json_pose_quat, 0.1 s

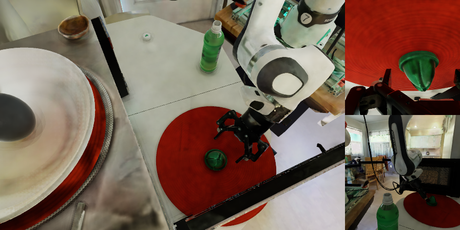R 519 116 43, 61 -3 -79, 6 100 1, 83. Camera 768 160 696, -28 -33 -90, -75 66 0
{"arm": {"position": [0.519, 0.116, 0.043], "rotation": [0.325, 0.030, 0.945, -0.006], "gripper": 0.083}}

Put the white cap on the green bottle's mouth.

{"arm": {"position": [0.498, 0.077, 0.079], "rotation": [0.326, 0.116, 0.937, -0.045]}}
